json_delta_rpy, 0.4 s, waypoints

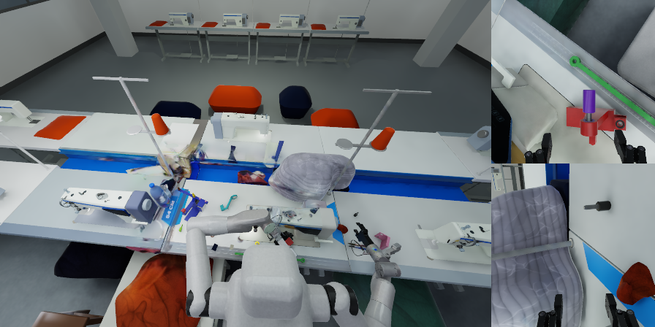R 354 -583 124, 91 -1 -41, -41 1 -91, 49. L 261 -137 180, -9 -49 -87, -52 77 -37, 70. Camera -42 72 1210, 64 0 -77, -1 -100 -1

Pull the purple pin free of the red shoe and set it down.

{"right": {"position": {"x": 0.0, "y": 0.0, "z": 0.1}}, "left": {"position": {"x": 16.0, "y": 11.8, "z": -13.9}, "rotation": {"roll": 4.2, "pitch": -3.7, "yaw": -0.4}}}
